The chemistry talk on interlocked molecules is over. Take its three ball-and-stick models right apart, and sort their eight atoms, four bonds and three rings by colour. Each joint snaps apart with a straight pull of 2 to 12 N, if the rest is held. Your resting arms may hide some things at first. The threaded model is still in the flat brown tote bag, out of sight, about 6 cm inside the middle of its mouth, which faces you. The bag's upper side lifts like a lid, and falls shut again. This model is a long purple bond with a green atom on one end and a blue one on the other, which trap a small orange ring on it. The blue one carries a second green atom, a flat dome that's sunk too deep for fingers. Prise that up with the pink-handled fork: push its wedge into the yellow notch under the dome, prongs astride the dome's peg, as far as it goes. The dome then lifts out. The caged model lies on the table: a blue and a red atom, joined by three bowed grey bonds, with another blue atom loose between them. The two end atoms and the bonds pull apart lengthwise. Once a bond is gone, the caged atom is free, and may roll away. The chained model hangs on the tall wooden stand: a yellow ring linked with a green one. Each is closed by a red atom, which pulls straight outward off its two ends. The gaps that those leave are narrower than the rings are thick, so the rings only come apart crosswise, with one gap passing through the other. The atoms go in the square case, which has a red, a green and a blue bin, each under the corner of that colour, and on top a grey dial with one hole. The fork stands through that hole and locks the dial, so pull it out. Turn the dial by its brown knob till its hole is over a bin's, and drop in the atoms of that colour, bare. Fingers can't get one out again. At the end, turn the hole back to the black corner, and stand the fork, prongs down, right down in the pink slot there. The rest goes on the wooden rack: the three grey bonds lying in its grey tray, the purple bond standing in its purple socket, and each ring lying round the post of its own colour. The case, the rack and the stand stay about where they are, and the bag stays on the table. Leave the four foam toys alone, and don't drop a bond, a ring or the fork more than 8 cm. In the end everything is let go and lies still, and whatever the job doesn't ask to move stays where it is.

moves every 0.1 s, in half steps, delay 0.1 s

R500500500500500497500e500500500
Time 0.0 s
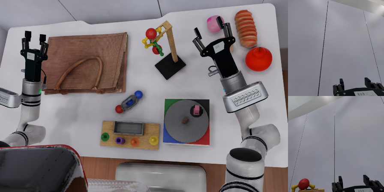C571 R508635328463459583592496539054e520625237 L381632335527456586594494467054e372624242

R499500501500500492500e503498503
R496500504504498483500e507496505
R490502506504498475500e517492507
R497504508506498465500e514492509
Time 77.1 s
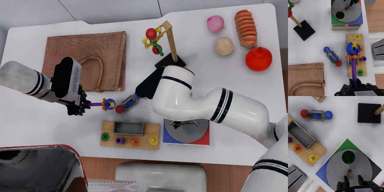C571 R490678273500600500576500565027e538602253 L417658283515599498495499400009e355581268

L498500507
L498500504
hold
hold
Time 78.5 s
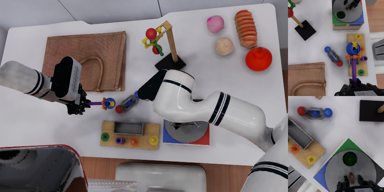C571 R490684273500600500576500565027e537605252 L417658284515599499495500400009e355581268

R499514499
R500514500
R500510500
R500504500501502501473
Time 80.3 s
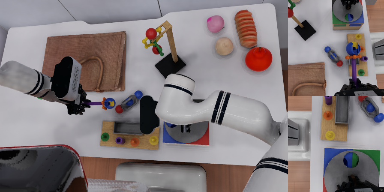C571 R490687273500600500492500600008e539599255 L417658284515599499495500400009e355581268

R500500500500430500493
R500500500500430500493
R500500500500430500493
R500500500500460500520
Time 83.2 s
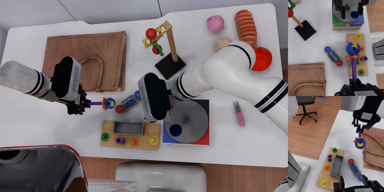C571 R462660279438579495478489597048e550597245 L417658284515599499495500400009e355581268

R452472506488520532500
R450472507487522533500
R450472507487522533500
R447482507490518528500
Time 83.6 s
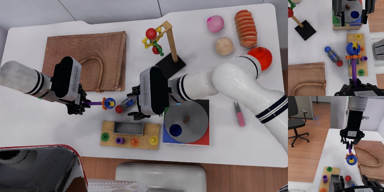C571 R451653281420560500496495600048e548605238 L417658284515599499495500400009e355581268

R449494506493514519500
R454500503495510515500
R466506501497506508500
R473510500
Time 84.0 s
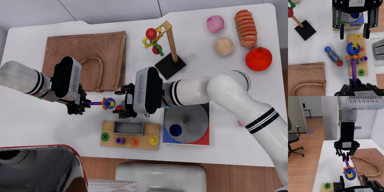C571 R443651282414550505505499600048e545611234 L417658284515599499495500400009e355581268

R479510500
R482508500
R486508499
R487508501
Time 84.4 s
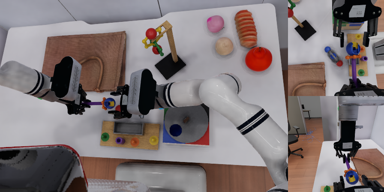C571 R438653282413549506507500600048e542614235 L417658284515599499495500400009e355581268

R487506501
R486506499
R489506499
R493504501500500500460
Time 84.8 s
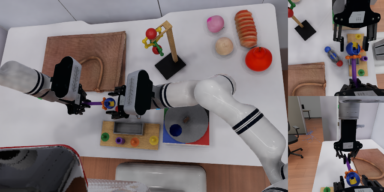C571 R436654282413549506507500600048e541614235 L417658284515599499495500400009e355581268

R497500500500500500460
R497500497500498500463
R497500497500498500468
R499500499500500500468
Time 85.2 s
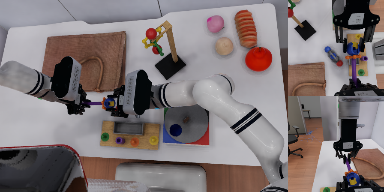C571 R436655283413549506506500600033e540615236 L417658284515599499495500400009e354581268

R499500499499500501468
hold
hold
hold
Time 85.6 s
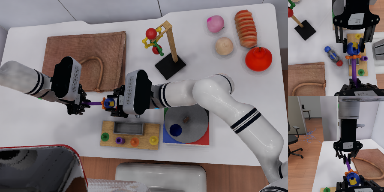C571 R436655283413549506506500600033e540615236 L417659284515599499495500400009e355581268

hold
R514498498
R530496497
R541496495
R547498496 L489504499
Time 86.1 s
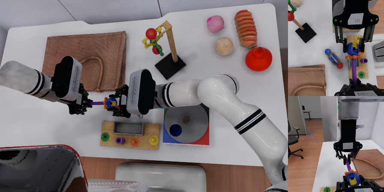C571 R438653283412548506506500600033e542614234 L419658284518598499495500400009e355581269

R554508495500500494490 L477506502500498508492
R560516492500500492490 L467508502499498511492
R570536483499500484490 L459510505499498511492
R564538478498502483490
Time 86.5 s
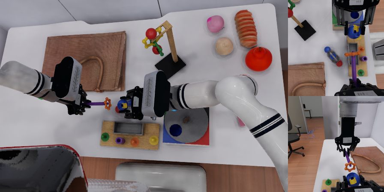C571 R448655280414550505505500600033e546612230 L417658284515599499495500400009e355581269

R559538476498500483490
R559540476500500482490
R559542476500500482490
R559540476498500483490
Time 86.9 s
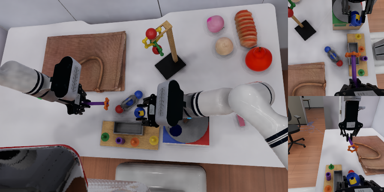C571 R459662275420560504505500600033e551609226 L417659284515599499495500400009e354581268

R559540476500500482490
R560542474500500482490
R558540475500500482490
R554540479499500484490
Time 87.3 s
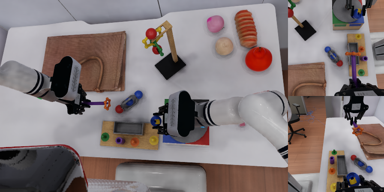C571 R470670270428569503505500600033e554606221 L417658284516599499495500400009e354581268

R548536481499500487490
R542534484499502487490
R535528488499502490490
R522516494
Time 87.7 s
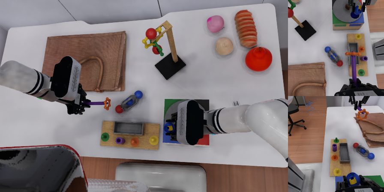C571 R478677266434575503505500600033e556605217 L417658284516599499495500400009e354581268

R513518499
R508520500500500497490
R504520502
R503516503
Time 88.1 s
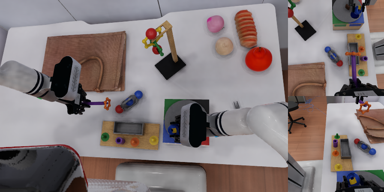C571 R480680265435576502505501600033e556605216 L417658284516599499495500400009e354581268

R503514503
R503514503
R503514503
R503514500
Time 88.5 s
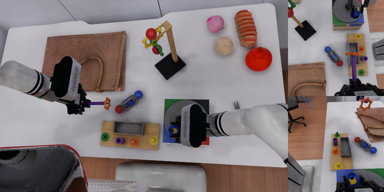C571 R480683265435576502504501600033e555606216 L417658284516599499495500400009e354581268

R503510500501500499514
R503504503501500499513
R503502503501500499511
hold
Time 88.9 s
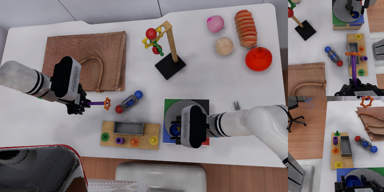C571 R480684265435576503504500600042e555607216 L417658284516599499495500400009e354581268

hold
hold
hold
hold
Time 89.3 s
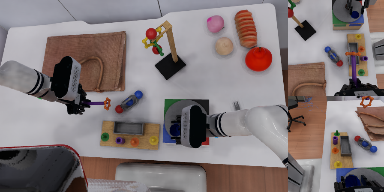C571 R480684265436577503504500600044e555607216 L417658284516599499495500400009e354581268

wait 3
R487458506500502506509
R475418511499502514509
R459426520500502524506
R448456523498504528500
R454476517497504524500
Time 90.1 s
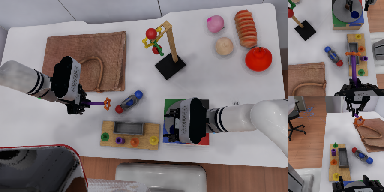C571 R474672268427568504506501600052e555606217 L417658284516599499495500400009e354581268

R448472520499504525500
R442470525498506531500
R451474520500504527500
R451474520499504525500
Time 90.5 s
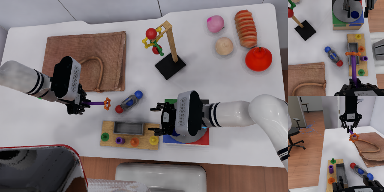C571 R464667272416554506509503600052e550612218 L417658284516599499495500400009e354581268

R442468525498506531500
R449472521499504525500
R449472518499504525500
R442466525500504533500
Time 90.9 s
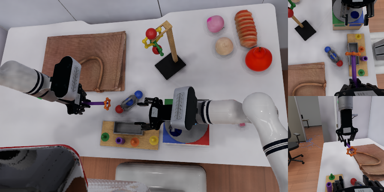C571 R455662276408538508511505599052e544617219 L417658284516599499495500400009e354581268

R451472520499504525500
R450476516497502521500
R449480518500502518500
R450482516499502517500
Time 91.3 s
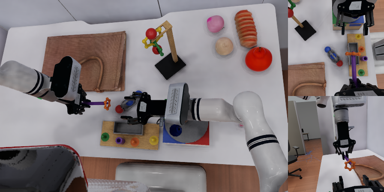C571 R445658280403523510512507599052e537622222 L417658284516599499495500400009e354581268

R464486511499502514500
R473494508500502508500
R473498506
R474500504
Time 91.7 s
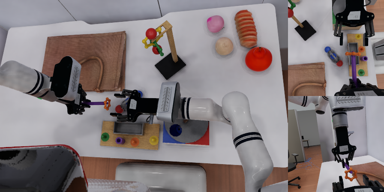C571 R438656282402516512513508599052e531625223 L417658284516599499495500400009e354581268

R480502502
R484502503
R486502502
R486500502
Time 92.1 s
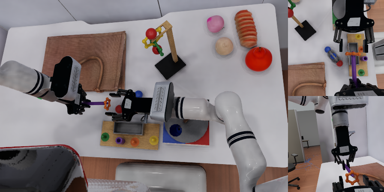C571 R435656282402515512513508599052e529626224 L417658284516599499495500400009e354581268

R486500502
R487500501
R492500500500500500460
R496500501500500500460
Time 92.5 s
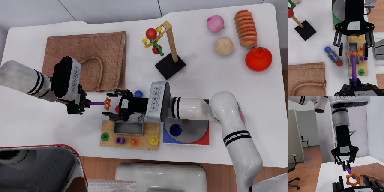C571 R433657283402515512513508599052e528626225 L417658284516599499495500400009e354581268

R499498501500500500460
R499498501500500500466
R500500500500500500466
R500500500500500500466
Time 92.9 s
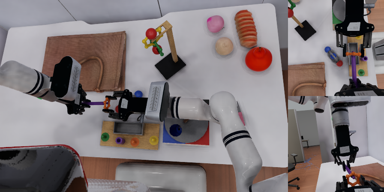C571 R433657283402516512513508599035e528626225 L417658284516599499495500400009e354581268

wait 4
R511498498501498499490 L483502502
R520494495502496496490 L467506502
R519510488506488486490 L453512507501498499492
R512526481513480475490 L451518511500498494492
R508534476513476472490 L448530523498498489492
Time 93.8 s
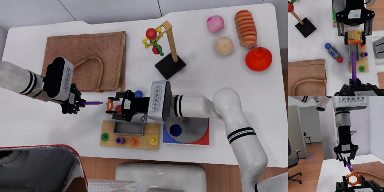C571 R435657282402519508510506599035e530625226 L412660285516599500494501400009e350581265

R507530481513478472490 L449538532498496483492
R506522486510486481490 L462532523496494487492
R505520488511486482490 L461532522496496487492
R507530483510482478490 L462534529498500480492
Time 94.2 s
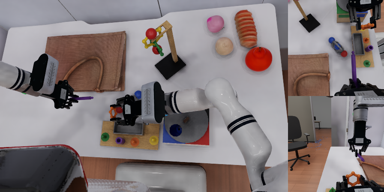C571 R436663276407537496494497600035e534620233 L401666291526596499494501400009e342585256

R505520488508484482490 L463532522498496486492
R506524486511484479490 L486516505496494493492
R507532481514478474490 L503504497
R507534481514476471490 L506500497
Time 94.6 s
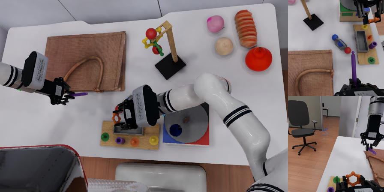C571 R437669273415551488481493598035e535617238 L396671295534594499496500400009e340588253

R508532482514476471490 L503500497
R507532481516476473490
R507534481516476473490
R507534481514474471490
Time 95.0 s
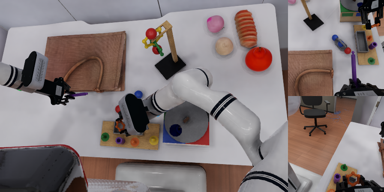C571 R438677268430569480464490593035e533613246 L396671295534594499496500400009e340588252

R505532479516474470490
R501530477516474473490
R501530477516474473490
R503532479514474471490
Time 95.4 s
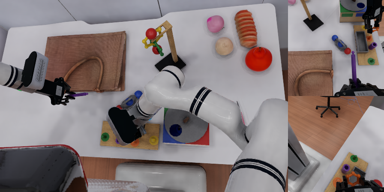C571 R440684263450584477446491584035e526609254 L396671295534594498496500400009e340588252

R501530477513474472490
R501532477513474472490
R501532477513474472490
R500532482511480479490
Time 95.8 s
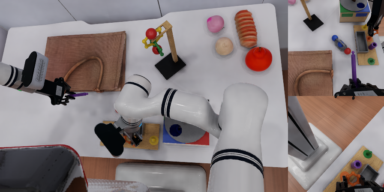C571 R442691259473594479431496573035e515607261 L396671295534594498496500400009e340588252

R496532487508486488490
R500530492505492490490
R497518494503496495490
R497514497
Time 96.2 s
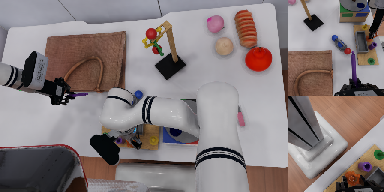C571 R442697257484597482425500566035e507607262 L396671295534594498496500400009e340588252

R499514499e494492505
R499516499e495492507
R499512501
R499512499
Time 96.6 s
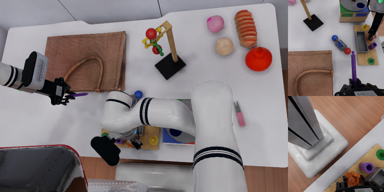C571 R442700257484597483425500566035e506607262 L396671295534594498496500400009e340588252

R499512496
R499512496
R499508496497500500514
R499504496497500500508e497494505
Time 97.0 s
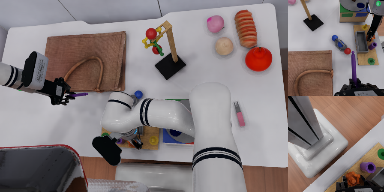C571 R442702257484597483425500566035e505607262 L396671295534594498496500400009e340588252

R497500497499500501506e500492506
hold
hold
hold
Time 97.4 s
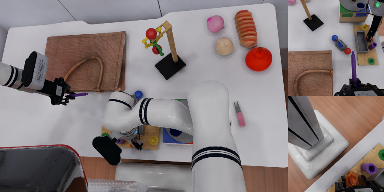C571 R442702256484597482425500566042e505606262 L396671295534594498496500400009e340588252

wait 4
R500472500
R500442500
R491434516497508508487
R487442530495518515487
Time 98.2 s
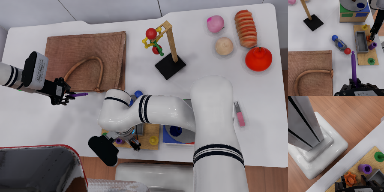C571 R441695256482597481425499566040e507604264 L396671295534594498496500400009e340588252

R483454542493526519492
R478462541490528522500
R476466543489528523500
R476468543487530525500
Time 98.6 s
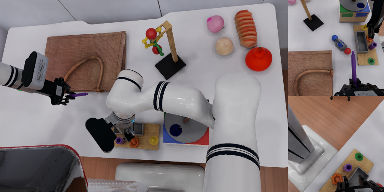C571 R436685264465592480438493578030e515603264 L396671295534594498496500400009e340588252

R476466543487530525500
R476466543489530523500
R475466544489530523500
R476468543487528525500
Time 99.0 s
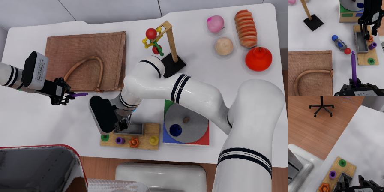C571 R430677272446582482456490589030e521605261 L396671295534594498496500400009e340588252

R476468543487528525500
R475466541489530523500
R472464541490530525500
R471464539489528526500
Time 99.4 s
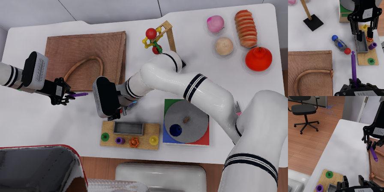C571 R425670282430570489477491597030e524608257 L396671295534594498496500400009e340588252

R471466539486528526500
R472466541487528525500
R464478535490524522500
R460492525491518516500
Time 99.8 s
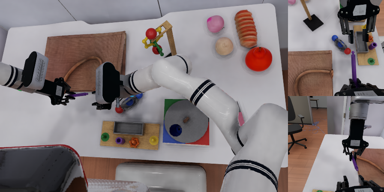C571 R420663289418558498494496600030e525612253 L396671295534594498496500400009e340588252

R464498516494512511500
R468502510498508507500
R473508503
R479512497
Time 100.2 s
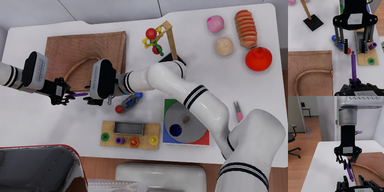C571 R413662294414550504505499600030e520615251 L396671295534594498496500400009e340588252

R483510499
R486508499
R486508499
R486508499
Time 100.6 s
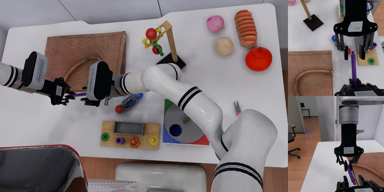C571 R409664294414550505505499600030e518616251 L396671295534594498496500400009e340588252

R487508498e494492511
R490506498e497492511
R497502505500500500469
R500502506500500500469
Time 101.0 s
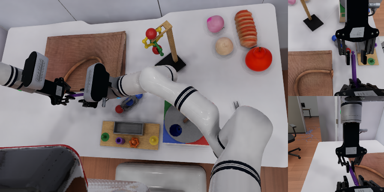C571 R407666293414550504505500600024e516616252 L396671295534594498496500400009e340588252

R499500501499500501481
R499500499499500501492
R499500499499500499492
R499500499499500499492
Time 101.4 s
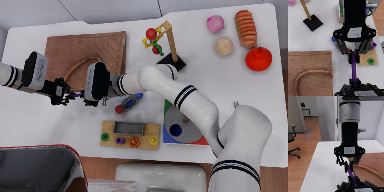C571 R407666294414550504505500600009e516615253 L396671294534594498495500400009e340588252

hold
hold
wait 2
L501500501501500501527
L501500501501500501527
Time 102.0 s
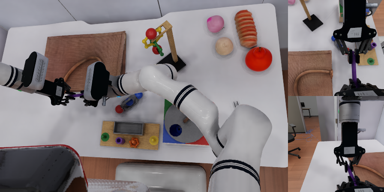C571 R407666294414551504505500600009e516615253 L396671294534594498496500400009e340588252

L499500501500502500522
L496502498499502501505
hold
hold
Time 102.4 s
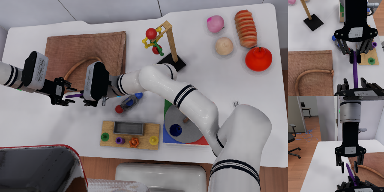C571 R407666294414551504505500600009e516615253 L396671295534594498495500400034e340588253

hold
hold
hold
R528490499 L493490498501496499514
R557482498 L485478498502494496514
